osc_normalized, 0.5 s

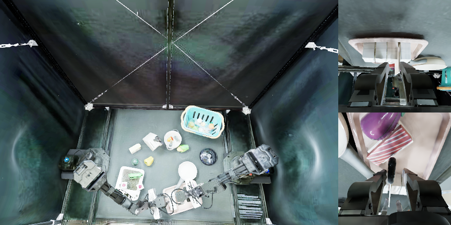R -167 -117 62, -11 37 -92, -95 -30 -1, 23. L -195 -9 58, 23 -75 -62, 95 30 -1, 17. Camera -206 -1 1244, 44 -1 -90, 2 -100 2

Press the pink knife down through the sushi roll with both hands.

[0.008, 0.004, -0.001, 0.002, 0.001, -0.009, 1.00, 0.001, 0.001, 0.009, 0.001, 0.003, 0.005, 1.00]
